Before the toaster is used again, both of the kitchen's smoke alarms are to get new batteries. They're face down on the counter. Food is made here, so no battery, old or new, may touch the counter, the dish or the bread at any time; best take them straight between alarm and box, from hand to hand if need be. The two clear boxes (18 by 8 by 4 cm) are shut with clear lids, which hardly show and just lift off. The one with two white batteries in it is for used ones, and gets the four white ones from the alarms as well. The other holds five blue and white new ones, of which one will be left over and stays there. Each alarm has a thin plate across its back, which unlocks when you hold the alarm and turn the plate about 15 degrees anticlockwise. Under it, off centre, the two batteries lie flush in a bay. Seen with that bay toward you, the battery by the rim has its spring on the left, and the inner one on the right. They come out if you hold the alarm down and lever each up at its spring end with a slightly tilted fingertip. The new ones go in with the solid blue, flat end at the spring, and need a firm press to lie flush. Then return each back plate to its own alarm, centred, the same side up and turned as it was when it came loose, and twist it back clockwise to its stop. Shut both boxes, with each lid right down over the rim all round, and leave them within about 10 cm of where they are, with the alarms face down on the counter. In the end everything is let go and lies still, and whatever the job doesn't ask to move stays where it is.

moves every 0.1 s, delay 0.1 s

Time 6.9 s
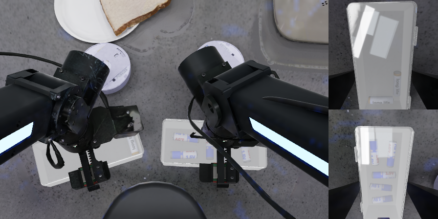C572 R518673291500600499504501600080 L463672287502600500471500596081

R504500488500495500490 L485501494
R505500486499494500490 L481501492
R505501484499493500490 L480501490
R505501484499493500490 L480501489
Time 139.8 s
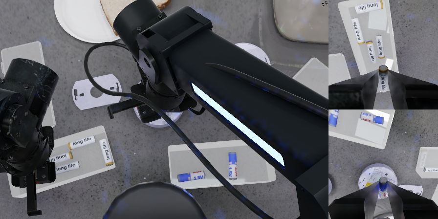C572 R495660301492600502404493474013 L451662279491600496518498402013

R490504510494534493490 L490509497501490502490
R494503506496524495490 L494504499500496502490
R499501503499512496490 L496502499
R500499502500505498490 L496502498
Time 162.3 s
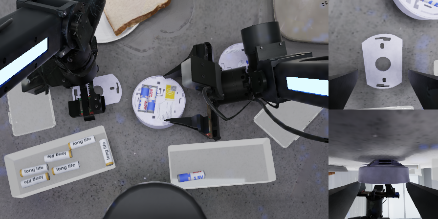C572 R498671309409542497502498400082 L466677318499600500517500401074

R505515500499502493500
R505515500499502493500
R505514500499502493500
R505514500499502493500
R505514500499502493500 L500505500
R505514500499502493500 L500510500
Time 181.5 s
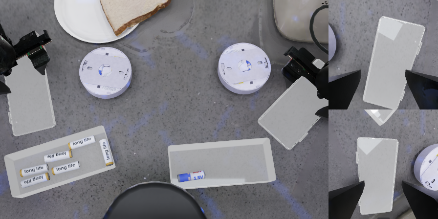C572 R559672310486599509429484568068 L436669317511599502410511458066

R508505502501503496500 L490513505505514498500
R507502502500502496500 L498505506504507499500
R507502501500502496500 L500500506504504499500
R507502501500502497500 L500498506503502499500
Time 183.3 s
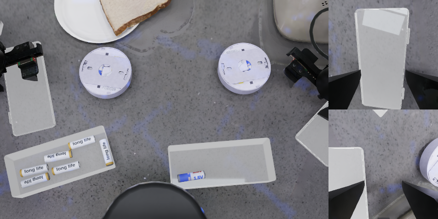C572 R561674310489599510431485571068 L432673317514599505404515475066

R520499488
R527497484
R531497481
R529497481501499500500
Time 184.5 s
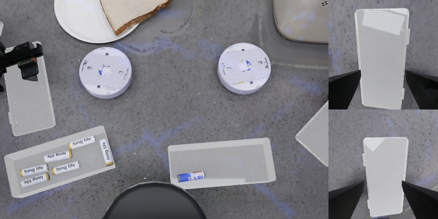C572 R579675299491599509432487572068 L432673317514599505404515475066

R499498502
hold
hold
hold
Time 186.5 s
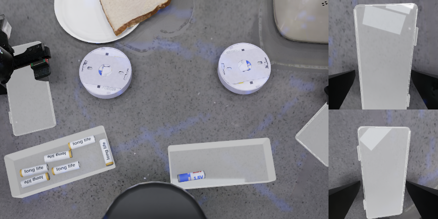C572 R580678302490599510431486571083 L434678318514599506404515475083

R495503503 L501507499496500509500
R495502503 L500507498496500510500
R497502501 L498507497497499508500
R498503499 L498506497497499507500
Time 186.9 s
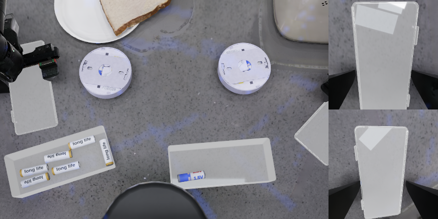C572 R579678304490599511431485571083 L435679319507600504403507476083

R499505498496501498500 L497505498498499504500
R499506498494501495500 L496505497498500503500
R499506497492501494500 L496505497
R500506497492501493500 L497504497
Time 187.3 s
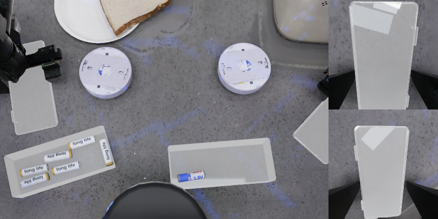C572 R578679305493599507430490571083 L435680319501600503403502475083

R501506496493501494500 L498504498
R501505496494501495500 L497504498
R502505495496501497500 L498503498
R502505494497501498500 L498503498
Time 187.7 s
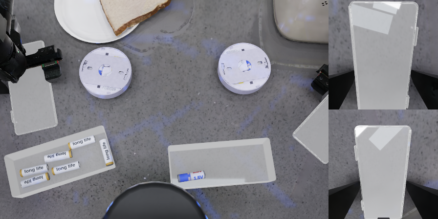C572 R579680305499600501430499571083 L435680319501600503403502475083

R502504495 L498503498
R502504496 L498503498
R501504496 L499502498
R501503496 L499502498
R501503496499501499487 L499502498500500500488
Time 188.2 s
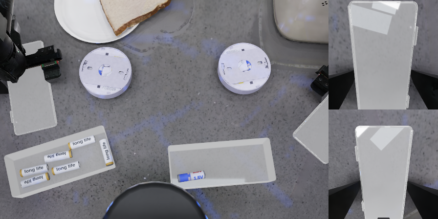C572 R579681304500600500430500571083 L434680319500600502403501475083

R501503497499501500487 L499502498500500500488
R500502498499501500491 L501502498499500499491
R500502498499501500491 L501502498499500499491
R500502498499500500491 L501501499500500499491
R500502498
R500502498
R500501498 L500501499
R500501498 L500501498
R500501499 L500501498
L500501499
L500502498
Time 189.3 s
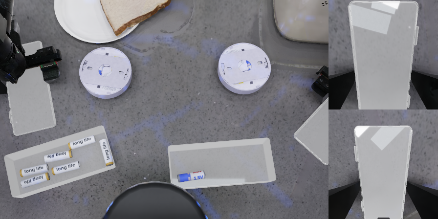C572 R579681304501600500430501571080 L434680319500600502403500475080

L500501499
hold
L500501498
hold
hold
L500501499
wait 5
R500496499 L500496499
R500490499 L500491499
R500486498 L500486499
R500482499 L500482499
R498478503502501500490 L502477500501502500490
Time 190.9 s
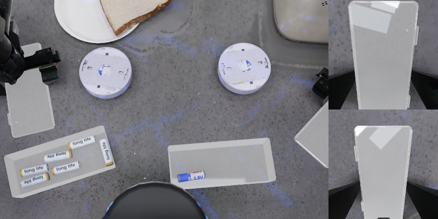C572 R579679302500600497430503572080 L434679317500600500403500475080

R496476504503502500490 L504475502502505500490
R484470500502506501490 L509468494501515500490
R472465495500509501490 L515463485499524501490
R453472488499515502490 L521470474498536501490
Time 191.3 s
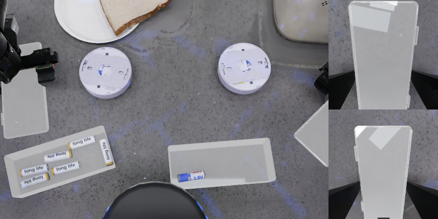C572 R575672301500600496434503575080 L435672314500600499401500486080

R441483483498520503490 L523481467496545500490
R434491480497524504490 L524490463495550499490
R434492481497525504490 L525491464496551498490
R434493481496526503490 L526492466496551497490
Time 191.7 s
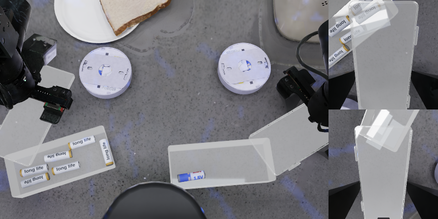C572 R553667293497600491453507588080 L442667299498600491409502541080

R434493480496526503490 L526493468496551496490
R441493482496524502490 L523493472497545495490
R449493485497521502490 L520493477497539495490
R464494491498515501490 L515493486499527496490
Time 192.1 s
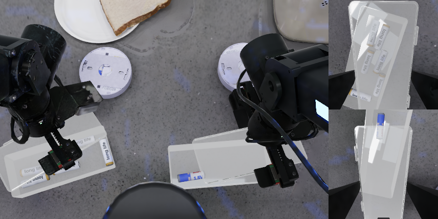C572 R530667285494599486479512597080 L449666286495599484448511585080

R475494495499511502490 L511494491500519496490
R487494499500506501490 L507493498501510497490
R493494501500503501490 L505493501502504498490
R496495502 L504494502
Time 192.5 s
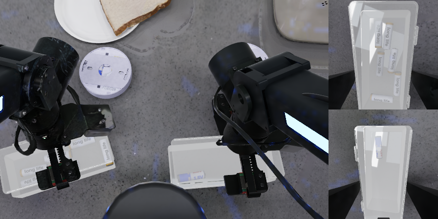C572 R523667283492599485491515599080 L451666282494598483467514593080

R498495501 L504494503
R498494501 L504493504
R498494501 L504493504
R497495501 L504495502
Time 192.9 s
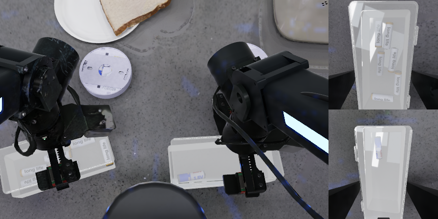C572 R523666283492598484492515599080 L451666282494599484468513594080

R498497501 L503497500
R499498501 L502498500
hold
hold
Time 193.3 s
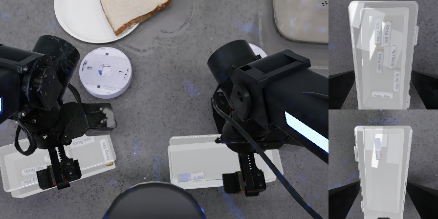C572 R522666283491598485492515599080 L452665283495599485468513594080

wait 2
R500504500 L500504500
R500508499 L500508500
R500509500 L500510501
R500509500 L500511500
R500506500 L500507500
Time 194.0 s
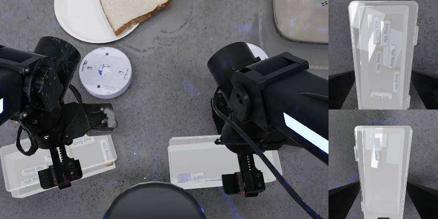C572 R522667283491598485492514599080 L452666283495599485468513594080

R500504499 L499504499
R500503500 L499503499
R500503500 L500503499
R497503496 L497503496
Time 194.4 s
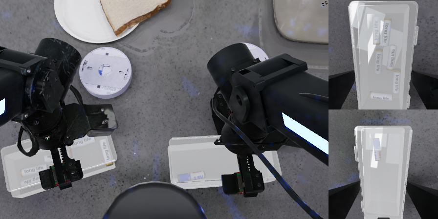C572 R522668283491598485492514599080 L452667283495599485468513594080

R494502493 L495503492
R494501493 L495502492
R495499495 L497500494
R497499497 L498500496
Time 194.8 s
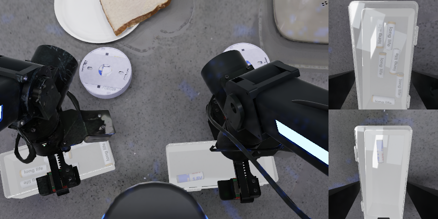C572 R521669281492598485491515599080 L451668281495599485468513594080

R498500499 L498500498
hold
hold
R499502500503501499490 L499503500502501499490
R499504500506501497490 L499505500505501498490
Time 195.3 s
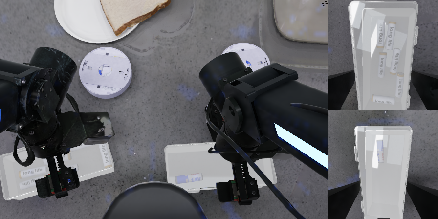C572 R520669280492599485491514599080 L451668280496599485468513594080

R499505501507501496490 L499506501507501498490
R500505502507501496490 L500506502508501497490
R501505503506501496490 L500505502507500497490
R501505503506501496490 L500505502506500497490
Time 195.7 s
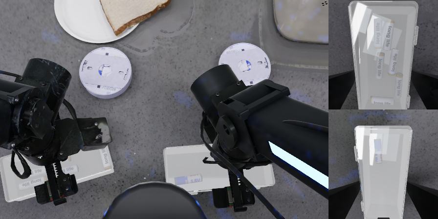C572 R520671280496600493492507599080 L451670280498600493469506595080

R501504502505501496490 L500504502505500498490
R501503502504501497490 L501503502505501498490
R501503502502501498490 L501503503503501499490
R501504503 L501504503
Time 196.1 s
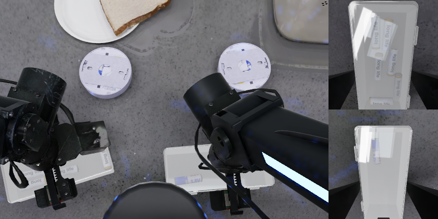C572 R520672280500600498493502600080 L451672280501600499469501595080

R502503503 L501503503
R502503502 L501502502
R502503502 L500502501
R502503502 L500502501
R502503502 L500502501
R502503502 L500502501
R502502502 L500502501
R502502502 L500502501
R502502501 L500502501
R502502502 L500502501
R502502502 L500502501
R502502501 L500502501
R502502501
R502502502
R502502502
R502502502501500500514 L500502501501500500514
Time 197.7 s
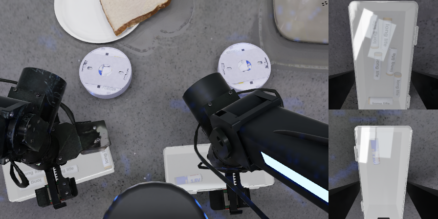C572 R520672280500600498493502600080 L451672280501600499469501595080

R502502502
R502502501
R499498499
R499498499
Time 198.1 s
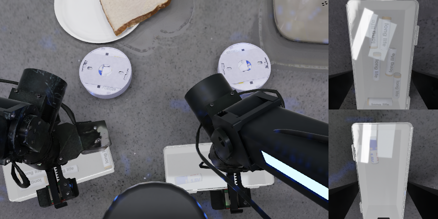C572 R520674281500600499494501600083 L451673281501600500469500595083

R499498499
R499498499
hold
hold
hold
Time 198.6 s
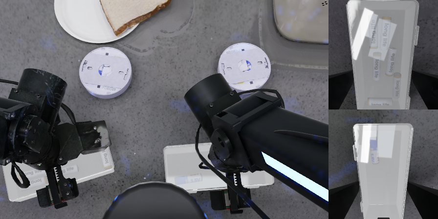C572 R520673281500600499493501600083 L451673281501600500469500595083

R500493500 L500493500
R500487500 L500487500
R500484500 L500483500
R500484499 L500483499
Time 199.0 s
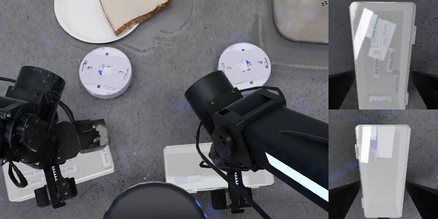C572 R520670281500600499493501600083 L451670281501600501469500595083

R501484498 L499483498499499500500
R502483498500498500500 L498483498499498501500
R507473497500495500500 L495472497499494500500
R512462496500492499500 L492461495499491500500
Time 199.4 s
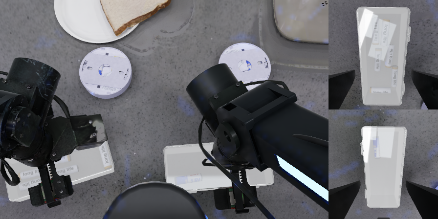C572 R521663280500600500491500600083 L450663280501600501468500595083

R531462489499479499500 L479461485499475500500
R547469481499467498500 L467468475499462500500
R559484476499458498500 L463483472498458499500
R561496475499452499500 L467495476498461499500
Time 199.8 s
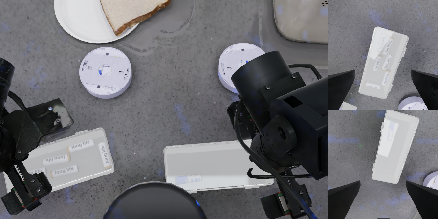C572 R534650276500600500464500593083 L442649274500600502439499579083

R555501479499455499500 L478501483499471499500
R546500484500459500500 L487500490500480499500
R531500490501470500500 L495499496500490499500
R520500493501479500500 L499499499500496499500
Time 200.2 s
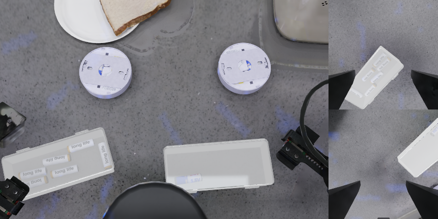C572 R554649267501600499424502565083 L434648268500600501416499554083

R509500498501488501500
R503500501501495501500
R499500503
R499500503
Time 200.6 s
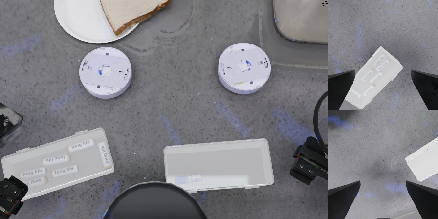C572 R558649265502600499415502553083 L434648268500600501415500553083

R499499503
R499499503
R499500502
R499500502
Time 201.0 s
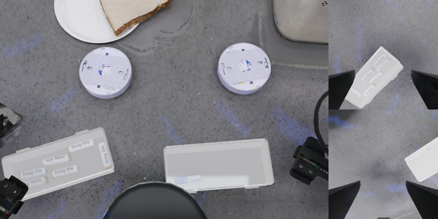C572 R558649265501600499415501553083 L434648268501600501415500552083

hold
hold
hold
hold
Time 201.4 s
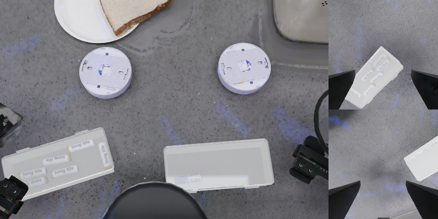C572 R558649266501600499415501553083 L434648268501600501415500552083

hold
hold
hold
hold
